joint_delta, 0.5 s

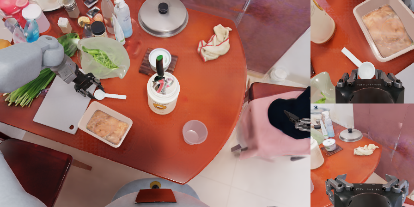R joints -124 42 90 113 42 -30 -48, 355 -470 264, 74 33 -58, 41 -91 0, 99. L joints 155 49 -71 -67 -16 -43 39, 489 226 52, -16 -41 -90, -59 77 -25, 43. Camera 96 0 1020, 34 -1 -94, -2 -100 0

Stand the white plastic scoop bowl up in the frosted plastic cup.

R500500500500500500500501 L393453480341692506457493
